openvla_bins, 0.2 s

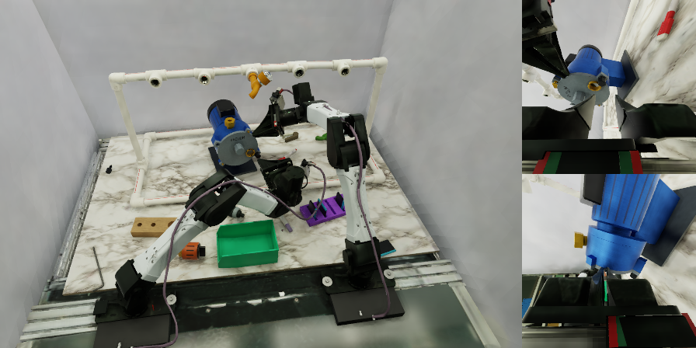R -12 -145 1142, -96 15 25, 29 39 87, 0. L 10 -30 1162, -31 -65 69, 22 66 72, 40. Camera 886, 0 -72 -70

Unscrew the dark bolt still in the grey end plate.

128 128 128 128 128 128 0 128 128 128 128 128 127 117
